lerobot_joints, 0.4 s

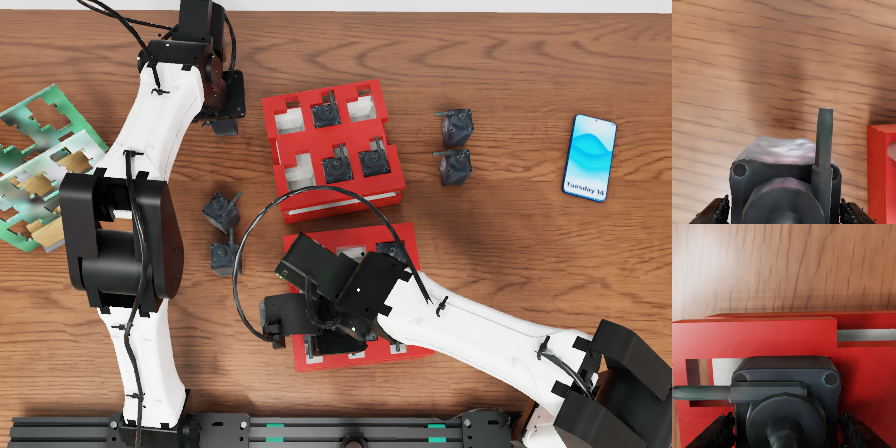R joints 58 94 63 -46 -10 -37, 150 48 99, -3 27 -96, 99 11 0, 43. L joints -5 126 105 -50 -2 -11, 503 214 104, 33 3 -94, 10 -100 0, 41. Camera 31 31 903, 32 0 -95, -1 -100 0
{"right_j1.pos": 58.3, "right_j2.pos": 94.2, "right_j3.pos": 63.2, "right_j4.pos": -45.5, "right_j5.pos": -10.1, "right_j6.pos": -37.1, "right_grip.pos": 45, "left_j1.pos": -4.7, "left_j2.pos": 125.7, "left_j3.pos": 104.7, "left_j4.pos": -49.6, "left_j5.pos": -2.5, "left_j6.pos": -10.6, "left_grip.pos": 43}

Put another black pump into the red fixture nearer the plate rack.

{"right_j1.pos": 58.2, "right_j2.pos": 95.0, "right_j3.pos": 61.7, "right_j4.pos": -44.5, "right_j5.pos": -10.2, "right_j6.pos": -37.1, "right_grip.pos": 66, "left_j1.pos": -9.8, "left_j2.pos": 123.1, "left_j3.pos": 115.6, "left_j4.pos": -60.1, "left_j5.pos": -5.3, "left_j6.pos": -18.0, "left_grip.pos": 0}
